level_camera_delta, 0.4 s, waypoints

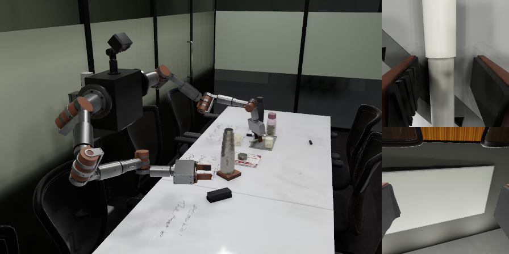R 75 693 1335, 100 0 -4, 4 -1 100, 72. L 478 925 2279, 22 97 10, 39 0 -92, 37. Camera 943, 0 34 94, 100 0 0

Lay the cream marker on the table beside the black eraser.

R500501502500500500500 L500500499500501500463
